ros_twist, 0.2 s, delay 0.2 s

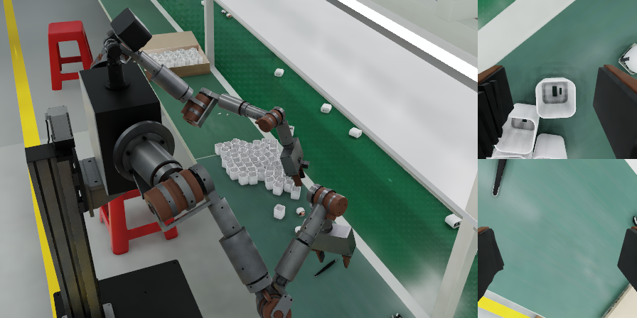R 462 -455 162, 30 -1 -95, 62 -76 20, 72. L 600 37 87, 25 -25 -94, -61 -79 5, 48. Camera -241 -1458 1342, 30 77 -56, 93 -37 0

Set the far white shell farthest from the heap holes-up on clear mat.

right_twist: {linear: {x: 0.000, y: 0.000, z: 0.000}, angular: {x: 0.00, y: 0.00, z: 0.00}}
right_gripper: {position: 0.072}
left_twist: {linear: {x: -0.003, y: -0.001, z: -0.012}, angular: {x: 0.04, y: -0.02, z: -0.02}}
left_gripper: {position: 0.048}
